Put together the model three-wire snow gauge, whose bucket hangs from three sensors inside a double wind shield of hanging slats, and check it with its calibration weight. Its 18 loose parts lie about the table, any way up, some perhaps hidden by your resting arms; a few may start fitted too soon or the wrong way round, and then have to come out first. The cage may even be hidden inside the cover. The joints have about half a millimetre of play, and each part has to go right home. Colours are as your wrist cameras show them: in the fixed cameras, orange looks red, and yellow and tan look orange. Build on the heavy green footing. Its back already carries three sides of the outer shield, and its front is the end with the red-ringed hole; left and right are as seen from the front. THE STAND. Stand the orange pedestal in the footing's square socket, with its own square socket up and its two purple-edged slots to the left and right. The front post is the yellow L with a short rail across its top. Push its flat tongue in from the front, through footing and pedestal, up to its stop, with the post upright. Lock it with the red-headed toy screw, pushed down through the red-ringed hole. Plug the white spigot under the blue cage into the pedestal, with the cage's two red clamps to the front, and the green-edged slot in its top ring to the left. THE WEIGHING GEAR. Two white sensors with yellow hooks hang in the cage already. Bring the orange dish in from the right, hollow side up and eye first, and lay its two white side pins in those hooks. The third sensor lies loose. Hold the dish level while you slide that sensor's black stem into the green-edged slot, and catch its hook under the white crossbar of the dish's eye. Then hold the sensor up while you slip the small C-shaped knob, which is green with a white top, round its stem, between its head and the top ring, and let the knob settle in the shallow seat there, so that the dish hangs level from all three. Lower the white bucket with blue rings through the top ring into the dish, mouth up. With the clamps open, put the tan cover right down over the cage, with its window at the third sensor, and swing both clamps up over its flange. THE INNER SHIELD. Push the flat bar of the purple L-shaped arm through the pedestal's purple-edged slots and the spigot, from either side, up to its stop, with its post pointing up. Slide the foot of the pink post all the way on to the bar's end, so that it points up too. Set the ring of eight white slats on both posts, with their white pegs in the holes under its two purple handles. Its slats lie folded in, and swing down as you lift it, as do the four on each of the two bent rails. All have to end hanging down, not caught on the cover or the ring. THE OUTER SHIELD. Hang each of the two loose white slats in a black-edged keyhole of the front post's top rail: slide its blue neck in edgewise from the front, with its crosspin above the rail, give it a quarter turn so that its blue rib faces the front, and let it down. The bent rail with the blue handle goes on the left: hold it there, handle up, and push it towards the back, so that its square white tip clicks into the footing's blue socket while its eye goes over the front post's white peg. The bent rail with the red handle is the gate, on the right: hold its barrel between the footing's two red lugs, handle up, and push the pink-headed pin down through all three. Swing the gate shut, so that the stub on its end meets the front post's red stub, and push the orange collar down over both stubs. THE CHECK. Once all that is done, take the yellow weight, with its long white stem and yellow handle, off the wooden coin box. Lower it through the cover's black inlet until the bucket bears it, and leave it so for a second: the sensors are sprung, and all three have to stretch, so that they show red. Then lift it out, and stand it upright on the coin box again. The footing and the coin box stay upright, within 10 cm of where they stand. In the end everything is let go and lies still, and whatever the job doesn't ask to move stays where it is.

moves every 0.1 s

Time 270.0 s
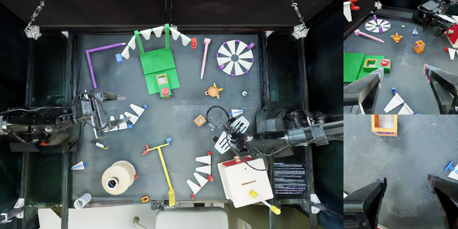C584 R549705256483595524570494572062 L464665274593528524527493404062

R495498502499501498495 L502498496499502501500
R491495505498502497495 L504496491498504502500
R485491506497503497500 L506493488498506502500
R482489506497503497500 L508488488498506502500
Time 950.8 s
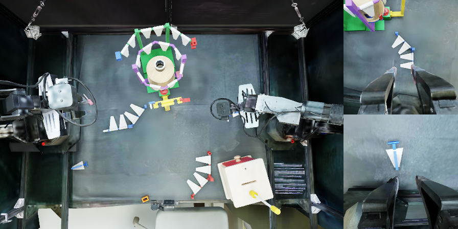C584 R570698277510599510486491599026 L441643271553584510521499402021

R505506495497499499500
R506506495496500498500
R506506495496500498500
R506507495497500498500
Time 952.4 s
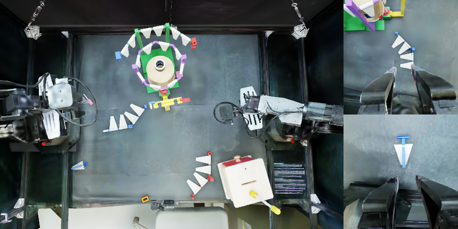C584 R574701275511599506481496598026 L441643271553584510521499402021

R502503499
R501502499
hold
hold
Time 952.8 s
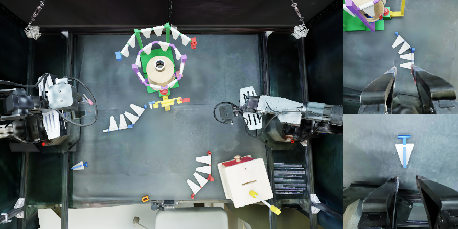C584 R574701274511599505482497598026 L441643271553584510521499402021

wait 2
R500505500
R500509500
R501511500500499500500
R501511501
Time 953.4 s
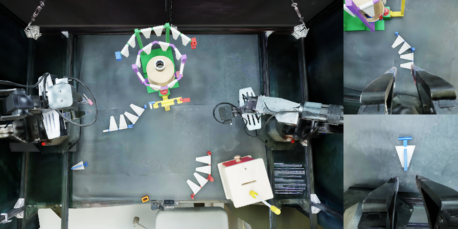C584 R574704274512599505481497598026 L441643271553584510521499402021

R501510501
R501509501
R501508501
R501506501
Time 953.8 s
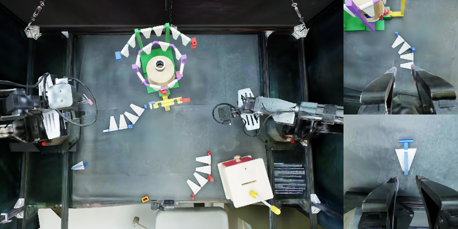C584 R574707274512599505481498598026 L441643271553584510521499402021

R501506501
R501506501
R501505501
R501505501
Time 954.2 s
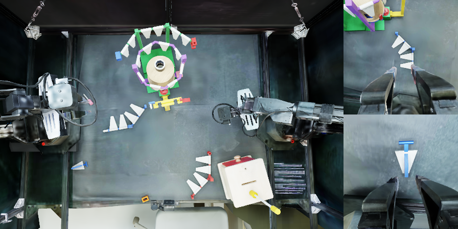C584 R575709274511599505481498598026 L441643271553584510521499402021

R501505501
R502505501
R502504500
R501503501
